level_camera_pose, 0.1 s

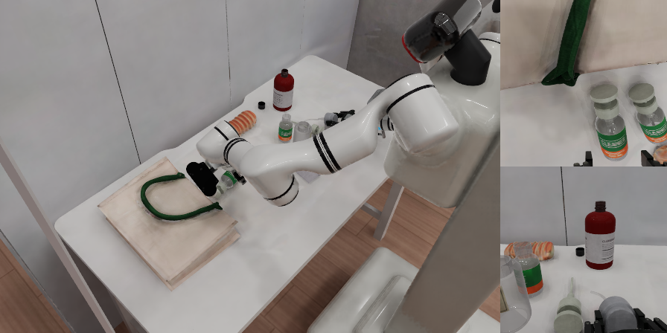R 283 939 1098, -77 39 51, 55 0 84, 42. L -46 894 821, 5 86 52, -63 -37 68, 61. Camera 974, 0 73 68, 100 0 0
R571735524423539551555500584042 L488724455505586552437463568061

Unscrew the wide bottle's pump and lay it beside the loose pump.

R572736524423539551555500584038 L487723455506587550432467565063
